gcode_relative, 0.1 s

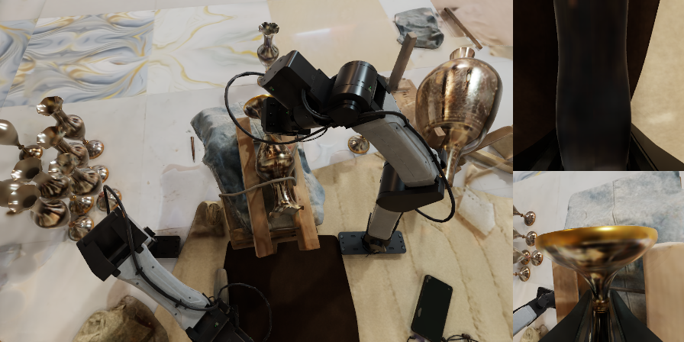R 183 -22 399, 47 43 -77, 18 -90 -39, 15. L -204 109 26, 1 1 -100, -6 100 1, 43. Camera -197 7 886, 47 0 -88, -2 -100 -1

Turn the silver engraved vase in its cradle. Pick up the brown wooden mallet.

T1 G91 G1 X-0.2 Y-0.2 Z0.9 A0.0 B0.0 C0.0 S0.0
T2 G91 G1 X-0.4 Y-0.5 Z8.0 A-0.1 B0.1 C0.0 S0.0
